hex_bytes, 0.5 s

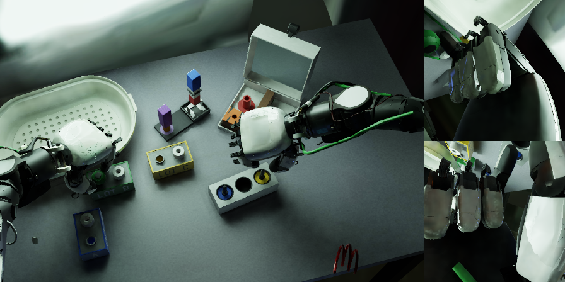R 103 933 475, -9 87 -49, 99 1 -16, 18, tips 42 95 67, 45 51 72, 24 75 5, 38 73 -10, 51 70 -25. L -231 963 466, 43 87 -25, 53 -2 85, 28, tips 35 -95 74, 37 -42 77, 22 -73 12, 37 -72 -1, 51 -71 -14. Camera 1008, 0 87 50, 100 0 0

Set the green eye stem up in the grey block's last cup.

71A7BE7738EF8BC673C0A80080080080080080080080080080080080080080080078D8087398017F47FAE7B800800800800800800800800800800800800800800800
